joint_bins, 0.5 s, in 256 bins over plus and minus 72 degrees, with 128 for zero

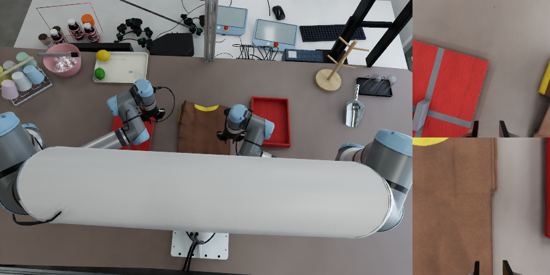R joints 30 -57 99 -92 110 69, 412 -120 89, 0 0 -100, -1 -100 0, 35. L joints -44 -117 -100 -90 -119 -71, 489 269 124, 0 0 -100, 24 -97 0, 30. Camera -140 -2 1443, 39 0 -92, 4 -100 2

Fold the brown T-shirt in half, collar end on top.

126 127 120 138 127 129 102 128 128 128 128 128 128 88
